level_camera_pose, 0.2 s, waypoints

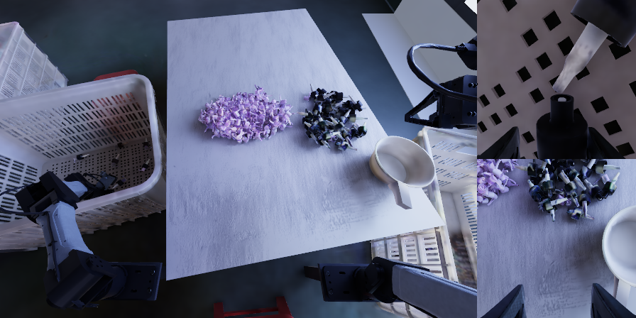R 338 268 226, -10 88 46, 99 11 1, 47. L -678 953 291, -20 94 26, 93 27 -26, 45. Camera 572, 0 89 46, 100 0 0
R584567307490588546599511501047 L331738323480594526593527474045

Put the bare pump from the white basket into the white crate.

R584567307490588546599511501046 L331738323479595525593527475041
